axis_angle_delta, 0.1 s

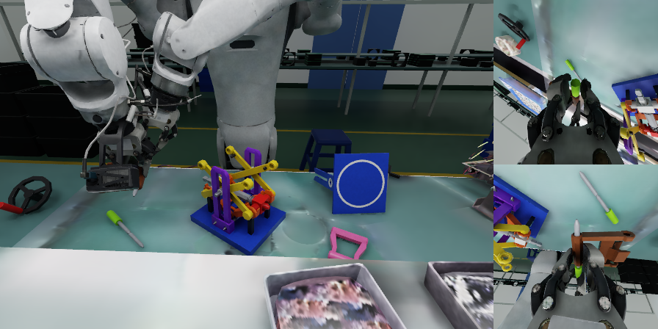R 424 -205 139, -26 3 -96, 9 -100 -5, 18. L 342 -212 156, 8 -43 -90, -20 88 -43, 17. Camera 844 18 394, -87 0 -49, 0 100 0

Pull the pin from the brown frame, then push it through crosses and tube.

right position: 0.1 0.0 0.0; rotation: -0.95 -0.14 0.29 0.1; gripper: 0.0
left position: -0.3 0.0 0.0; gripper: 0.0
